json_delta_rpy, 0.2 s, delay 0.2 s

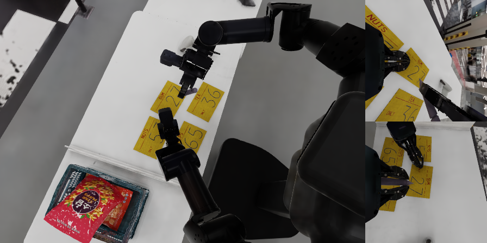R 416 -265 79, 17 16 -97, -3 -98 -17, 21. L 470 -169 25, 42 -66 -62, -84 -54 0, 0. Camera 287 123 1044, 9 -26 -96, -95 -32 0

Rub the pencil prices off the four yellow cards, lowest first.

{"right": {"position": {"x": 1.1, "y": -6.6, "z": -0.9}, "rotation": {"roll": 0.3, "pitch": 1.1, "yaw": -0.1}, "grip": 0.00}, "left": {"position": {"x": 0.7, "y": 1.1, "z": -2.2}}}
